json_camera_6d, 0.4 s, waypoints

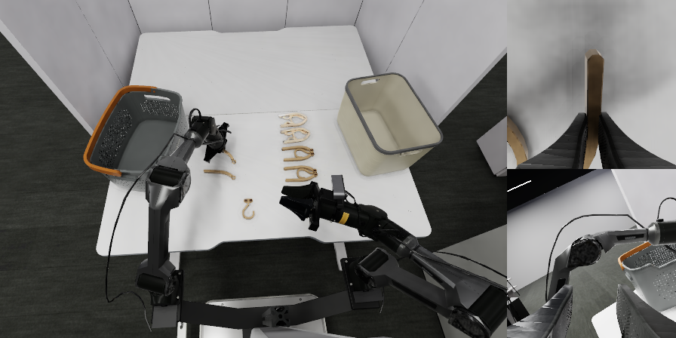R 81 66 692, -96 -28 2, 17 -54 83, 34. L -127 -78 1103, 15 28 95, 44 -88 19, 10. Camera 993, 0 -48 -88
{"right": {"position": [0.081, 0.066, 0.692], "rotation": [0.224, -0.796, -0.563, 0.171, -0.537, 0.826], "gripper": 0.034}, "left": {"position": [-0.127, -0.078, 1.103], "rotation": [-0.886, -0.388, 0.255, 0.440, -0.878, 0.192], "gripper": 0.010}}

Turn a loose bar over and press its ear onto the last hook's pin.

{"right": {"position": [0.081, 0.066, 0.692], "rotation": [0.224, -0.796, -0.563, 0.171, -0.536, 0.826], "gripper": 0.033}, "left": {"position": [-0.120, -0.108, 1.076], "rotation": [-0.705, -0.692, 0.154, 0.699, -0.715, -0.006], "gripper": 0.000}}
